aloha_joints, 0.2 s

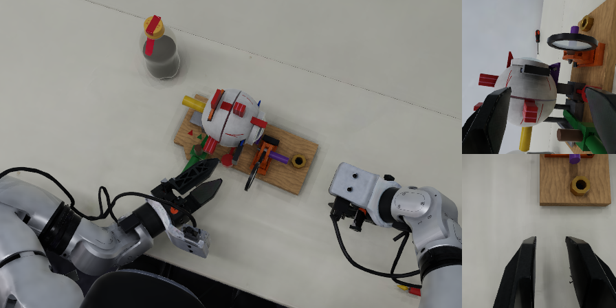R joints -94 -72 124 13 64 -15 49, 290 -160 72, 7 59 -80, 100 -9 3, 22. L joints -53 58 -103 -44 6 53 47, 259 30 92, 82 -56 -12, -22 -11 -97, 62. Camera 84 -55 941, 24 8 -97, 31 -95 0
[-0.924, 1.013, -1.799, -0.764, 0.097, 0.917, 0.819, 0.75, -1.641, -1.253, 2.163, 0.235, 1.125, -0.253, 0.847, 0.27]

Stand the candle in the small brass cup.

[-0.955, 1.258, -1.709, -0.826, -0.065, 0.594, 0.745, 0.77, -1.749, -1.350, 2.257, 0.100, 0.943, -0.125, 0.820, 0.29]
